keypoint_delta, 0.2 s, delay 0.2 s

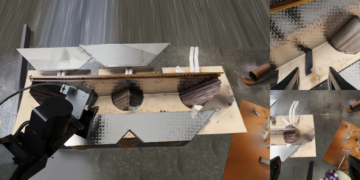R 359 247 233, -2 88 48, 100 0 3, 98. L -115 522 224, 32 60 73, 91 0 -40, 43. Camera 563, 4 88 48, 100 -4 0

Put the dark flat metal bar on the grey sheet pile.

L503512510497485513505486508
